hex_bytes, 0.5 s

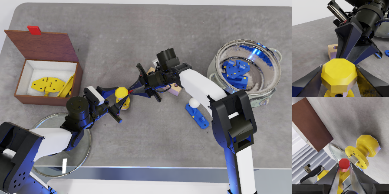R -48 798 385, -86 50 -12, 49 71 -52, 14. L -80 771 361, 70 25 67, 69 0 -72, 44. Camera 882, 1 91 41, 100 -1 0

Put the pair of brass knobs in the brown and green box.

7A2800858800800800FFF800800800800800800FFF
